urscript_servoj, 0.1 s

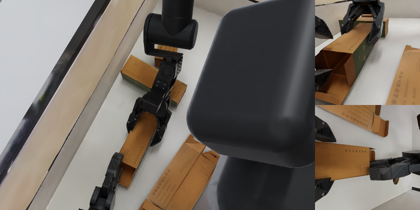R joints 89 -152 -25 -114 -59 -15 -13, 238 27 44, 0 74 -67, 100 1 0, 66. L joints 79 147 1 -117 -23 19 45, 260 119 58, 17 -83 -53, -11 52 -85, 60. Camera 133 120 901, 11 -24 -97, -90 -44 0
servoj([1.5546, -2.6448, -0.4445, -1.9818, -1.0274, -0.2679, -0.2291]) # right
rq_move(99) # right
servoj([1.3753, 2.5624, 0.0225, -2.0391, -0.3934, 0.3302, 0.7887]) # left
rq_move(112) # left

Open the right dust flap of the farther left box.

rq_move(124) # right
servoj([1.3703, 2.5634, 0.0226, -2.0372, -0.3926, 0.3262, 0.7892]) # left
rq_move(113) # left
